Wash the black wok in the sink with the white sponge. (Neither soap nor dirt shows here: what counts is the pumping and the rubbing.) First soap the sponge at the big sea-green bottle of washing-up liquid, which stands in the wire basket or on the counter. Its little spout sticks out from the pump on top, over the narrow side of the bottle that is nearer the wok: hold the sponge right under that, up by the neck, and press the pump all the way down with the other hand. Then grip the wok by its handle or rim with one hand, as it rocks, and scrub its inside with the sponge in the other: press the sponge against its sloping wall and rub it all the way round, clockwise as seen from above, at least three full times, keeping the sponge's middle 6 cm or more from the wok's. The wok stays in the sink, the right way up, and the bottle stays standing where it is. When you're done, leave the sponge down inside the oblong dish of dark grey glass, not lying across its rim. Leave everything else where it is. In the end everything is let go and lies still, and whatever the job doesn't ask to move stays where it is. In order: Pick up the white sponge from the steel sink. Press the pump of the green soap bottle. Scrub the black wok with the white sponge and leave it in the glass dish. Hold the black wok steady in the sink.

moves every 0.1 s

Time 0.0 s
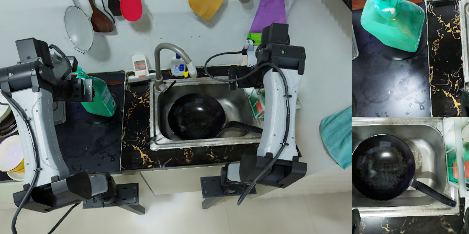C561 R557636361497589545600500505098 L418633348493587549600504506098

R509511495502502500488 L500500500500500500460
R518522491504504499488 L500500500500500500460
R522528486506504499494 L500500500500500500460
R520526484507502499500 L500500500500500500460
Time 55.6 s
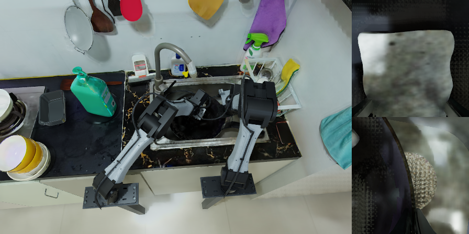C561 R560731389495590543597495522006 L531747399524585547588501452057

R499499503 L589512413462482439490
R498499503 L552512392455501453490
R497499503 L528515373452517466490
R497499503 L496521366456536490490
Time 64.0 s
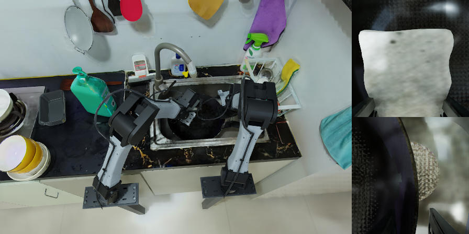C561 R559729386495593537597496525032 L509720378515588544582514444056

R500462515507500500500 L479471481502493500490
R501451512506500500500 L471467476501491501490
R502438509506501500500 L464463472500490502490
R503426510509501499500 L456460472500488501490
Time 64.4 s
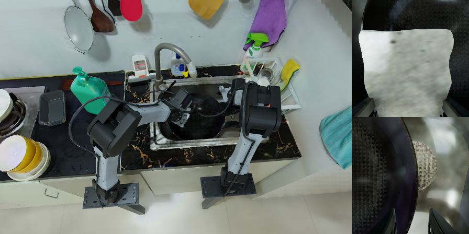C561 R559718384494593535597497525032 L500707369513588545586513450056

R504423511510500499500 L452460476500487500490
R504437509509500499500 L453472480500488500490
R503451509508500500500 L454483485499488501490
R502461507506500500500 L456490485498490502490
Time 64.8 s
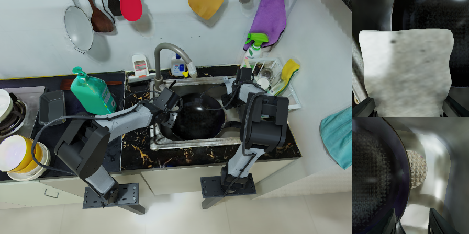C561 R560703383495592538597496524032 L486695361511587547591510460056

R501470507505499500500 L468497489498493503490
R501475509507499499500 L468496490498493502490
R501479510507499499500 L464497488498493502490
R501482508506500499500 L456496485497492502490
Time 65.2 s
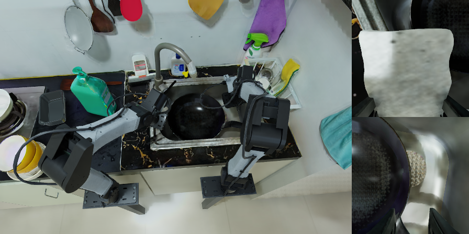C561 R560700383494592538597496524032 L475691357507588548594510467056

R501483508506500499500 L469497490498495501490
R501483508506499499500 L470499490497496501490
R501485508505499500500 L466501487496496501490
R501490506503499500500 L459500484495496502490
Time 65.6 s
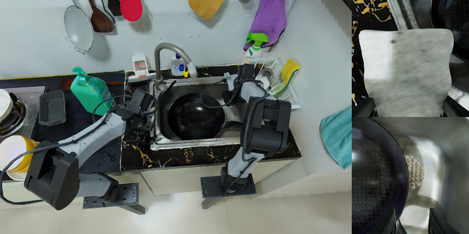C561 R560697385495591542597495524032 L463688354504588548596509475056

R500495504 L471500488497498501490
L472500489496499501490
L467502487495498501490
L460501485495497501490
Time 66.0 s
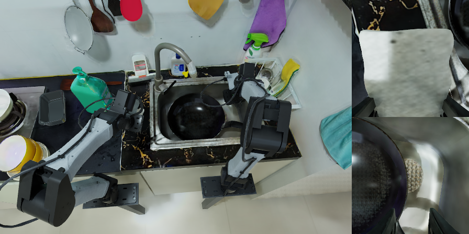C561 R560696386495590543597494524032 L452685351502588547598508481056

L473502489496499501490
L473503489496500501490
L469503488495499500490
L461502486494498500490
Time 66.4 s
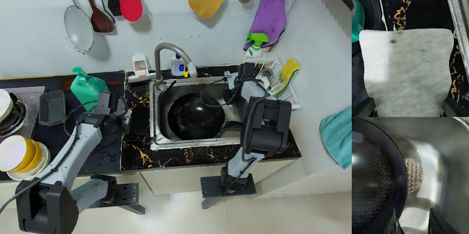C561 R560696386494590543597494524032 L440684347500588547599507488056

L474502490496500500490
L475502492496501500490
L470502491495501499490
L462501490495499499490
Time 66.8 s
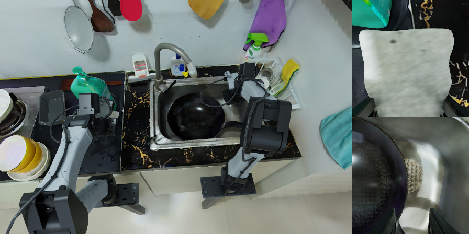C561 R560696386494590543597495524032 L428683344497590544600506495056

L474499495496502499490
L475496500498503499490
L470493503498501499490
L461491505498499499490
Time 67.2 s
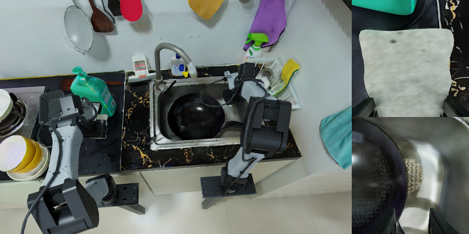C561 R560696386494590543597495524032 L417683341496591541600505500056

L472491506
L471492508499502499490
L467493509499501498490
L459493510498499498490
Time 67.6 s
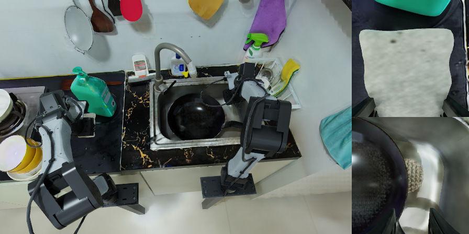C561 R560696386494590543597495524032 L406682341495592539600504505056

L470494509
L470494511499500499490
L466495514499499498490
L458496516498497498490
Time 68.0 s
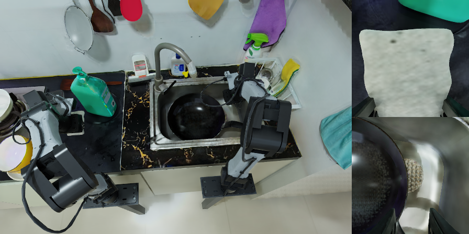C561 R560696386494590543597495524032 L395681344494593537600503509056

L468498512498499498490
L470499516498499498490
L467500520498498498490
L460501525497496498490
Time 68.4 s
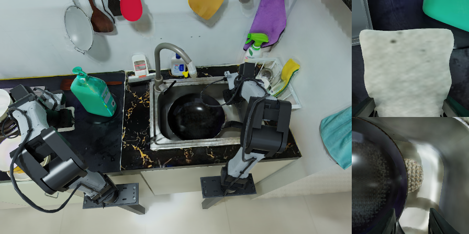C561 R560696386494590543597495524032 L385681348494593535599502513056

L470502518497497498490
L470504520497496499490
L467505522496495499490
L461508527495493499490
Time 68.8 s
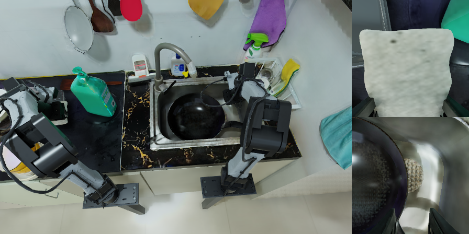C561 R560696386494590543597495524032 L376681356494594533599501516056

L469509519495494499490
L470511520496493499490
L468511523495493499490
L464514527495492499490
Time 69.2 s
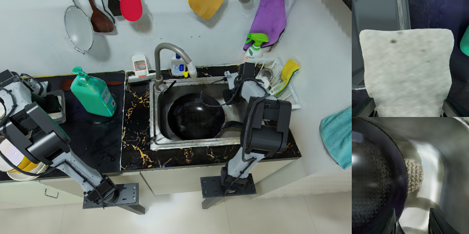C561 R560696386494590543597495524032 L367682363492595530598501521056

L472515520495493499490
L477515517495494499490
L480514516496495499490
L480515516496495500490
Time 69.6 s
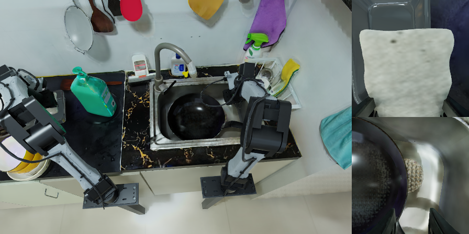C561 R560696386494590543597495524032 L360685369491596528596501526056

L483516512496496499490
L486515511496496499490
L488513510496497499490
L489513509496497500490
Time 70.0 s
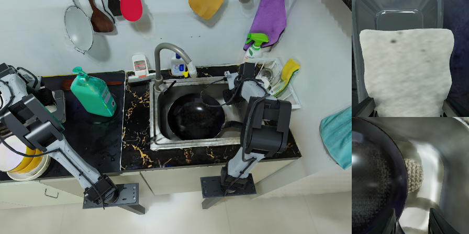C561 R560696386494590543597495524032 L356687372491596526596501529056

L490514509497498500490
L491514508497498499490
L492514509497499499490
L494513507497499499490
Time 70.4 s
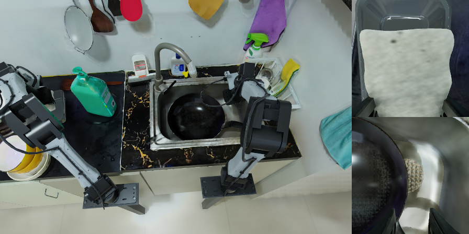C561 R560696386494590543597495524032 L354688373490596526595502531056

L495512505497499499490
L497512504496499499490
L497511504497499499490
L497512503497500499490
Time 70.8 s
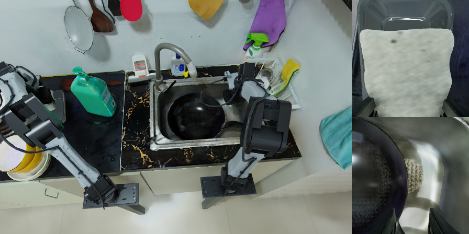C561 R560696386494590543597495524032 L353688374490596525595501532056

L498512503497500499490
L499511502
L500506502
hold
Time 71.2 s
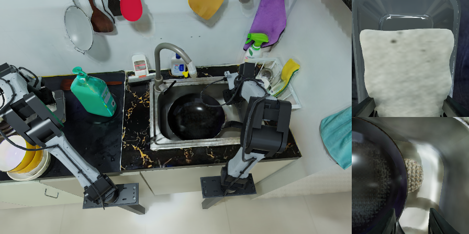C561 R560696386494590543597495524032 L353691374491597523595501532056

L499498501
hold
hold
hold
L499513500497501499490
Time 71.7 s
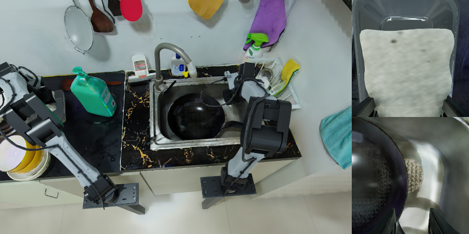C561 R560696386494590543597495524032 L353691375491597523595502532056

L498523500494501498490
L498529499493502498490
L499527499493502498490
L499516500496502499490
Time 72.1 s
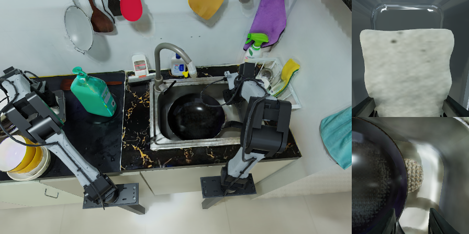C561 R560696386494590543597495524032 L353700374494599515595501531056

L498510501497502500490
L499509501497502500490
L500510501497502500490
L501511500497502500490
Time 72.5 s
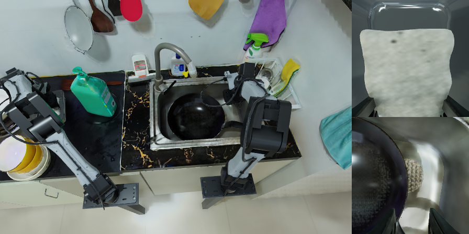C561 R560696386494590543597495524032 L352703374495599513595501531056

L501508500498502500490
L500507500498502500490
L500508500
L500509500498502500490
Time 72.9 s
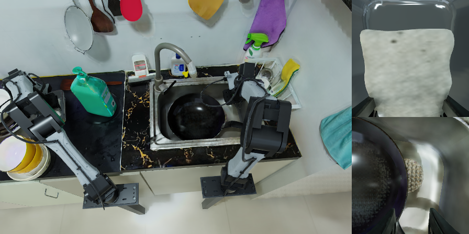C561 R560696386494590543597495524032 L352705374495599511595501531056

L501507500
L501505500
L500502500
hold
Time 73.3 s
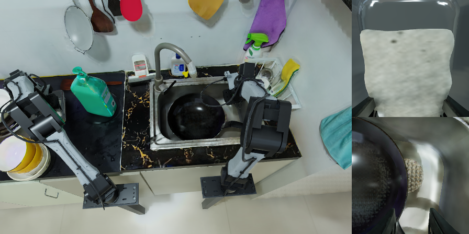C561 R560696386494590543597495524032 L352706374495599510595501531056

hold
L500501500500502500514
L500501500500502500513
L500501500500501500511
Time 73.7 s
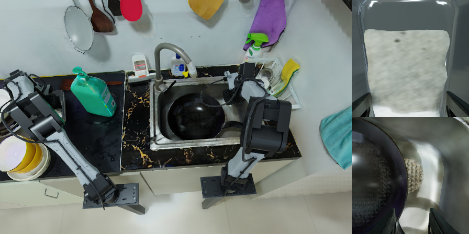C561 R560696386494590543597495524032 L352706374495599510595502530068

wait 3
L500487501503500501500
L500474501506500502500
L501459499509500503500
L501445498512500503500
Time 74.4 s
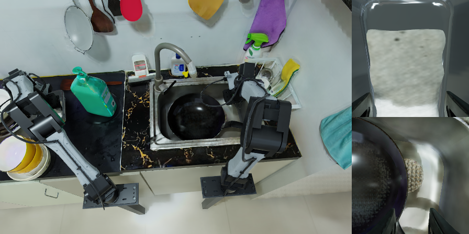C561 R560696386494590543597495524032 L352702375494599512596502529068

L503433492515500504500
L506432486516500504500
L507434477517499503500
L509436473517499503500
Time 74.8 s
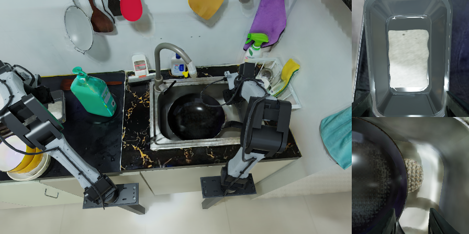C561 R560696386494590543597495524032 L353682371488596527596504529068

L508456480512500501500
L507475489508500500500
L506493495504501498500
L506500495502500497500
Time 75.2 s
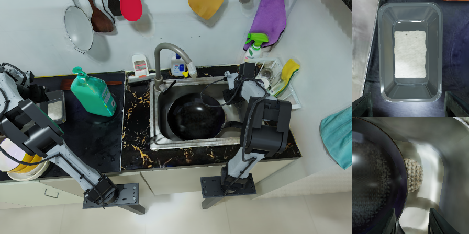C561 R560696386494590543597495524032 L354674368486593534596504529068

L505497495502500498500
L504497495502500498500
L503495496
L501493497
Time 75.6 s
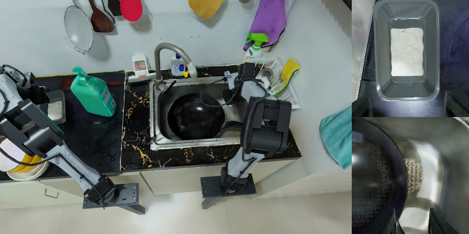C561 R560696386494590543597495524032 L355675367488593534596502529068

L501493499
L500496500
hold
hold
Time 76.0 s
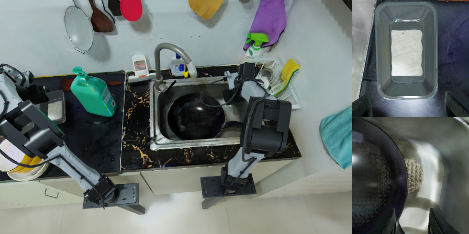C561 R560696386494590543597495524032 L355673367488593536596502529068

hold
hold
hold
hold
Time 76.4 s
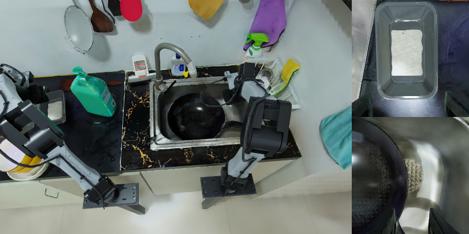C561 R560696386494590543597495524032 L355673367488593536596502529068

hold
hold
hold
hold
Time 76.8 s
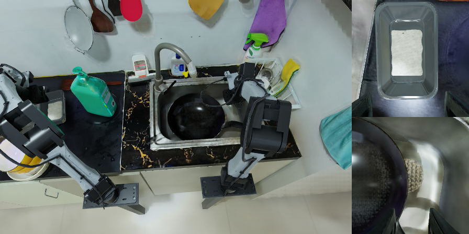C561 R560696386494590543597495524032 L355673367488593536596502529068

hold
hold
hold
hold
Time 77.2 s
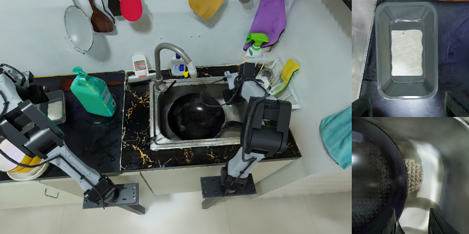C561 R560696386494590543597495524032 L355673367488593536596502529068

done
